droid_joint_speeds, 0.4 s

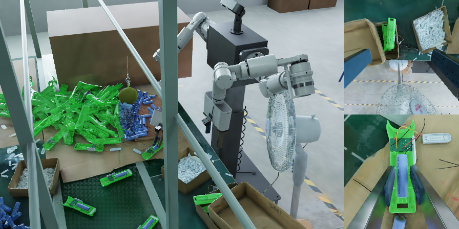R joints -39 105 19 -58 24 64 36, 465 60 35, 45 30 -84, 56 -83 0, 23. L joints -76 40 77 -105 54 -75 158, 346 487 365, 3 0 -100, 3 -100 1, 94. Camera 912 1537 1289, -28 -78 -56, -94 34 0

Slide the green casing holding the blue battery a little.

[0.08, -0.02, 0.03, -0.14, 0.05, 0.16, 0.01, 0.32, 0.00, 0.00, 0.00, 0.00, 0.00, 0.00, 0.00, 0.00]
